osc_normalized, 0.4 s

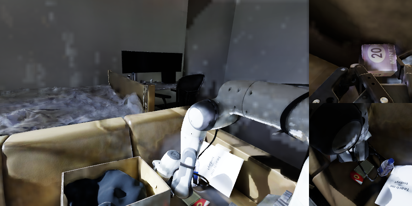R 594 91 -311, 33 20 -92, -55 84 -1, 48. Camera -3 459 470, 80 -52 -29, -54 -84 2

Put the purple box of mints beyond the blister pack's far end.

[0.000, 0.000, 0.000, 0.000, -0.002, 0.003, -0.03]
